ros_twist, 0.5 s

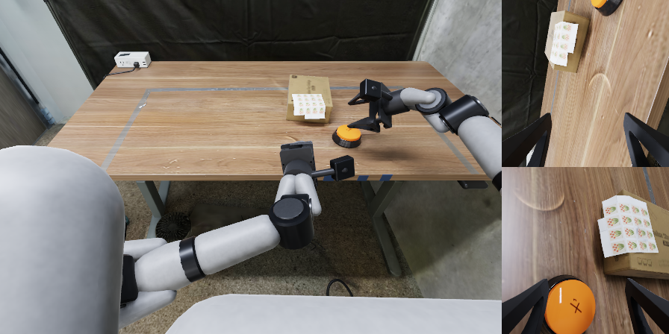R 655 -208 110, 44 65 -61, 86 -10 51, 66. L 504 -53 92, 91 -23 -34, -39 -22 -89, 62. Base. Camera 68 59 507, 69 2 -72, 2 -100 0

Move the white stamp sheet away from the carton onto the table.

right_twist: {linear: {x: 0.000, y: 0.000, z: 0.000}, angular: {x: 0.00, y: 0.00, z: 0.00}}
right_gripper: {position: 0.066}
left_twist: {linear: {x: 0.000, y: 0.000, z: 0.000}, angular: {x: 0.00, y: 0.00, z: 0.00}}
left_gripper: {position: 0.062}
cmd_vel: {linear: {x: 0.048, y: -0.016}, angular: {z: -0.008}}
